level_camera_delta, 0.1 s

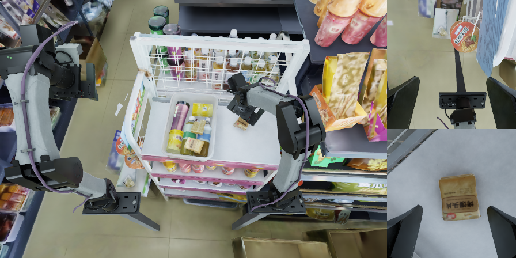R 209 844 522, 31 88 35, 74 1 -67, 86. L -366 567 431, 0 88 48, 100 1 -1, 87. Camera 898, -1 88 48, 100 2 0

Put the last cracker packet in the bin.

R500501498499500499501 L500500500
